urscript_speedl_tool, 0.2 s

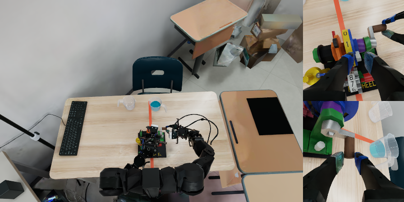R 82 1150 448, -79 47 40, 1 -65 76, 17. L 2 1095 387, 15 73 66, 98 0 -21, 17. Camera 1242, -1 87 50, 100 2 0

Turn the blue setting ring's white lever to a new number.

speedl(in_tool([0.000, 0.000, 0.000, 0.00, 0.00, 0.00]), a=5) # right
rq_move(246) # right
speedl(in_tool([0.007, 0.000, -0.013, 0.00, -0.01, 0.00]), a=5) # left
rq_move(208) # left
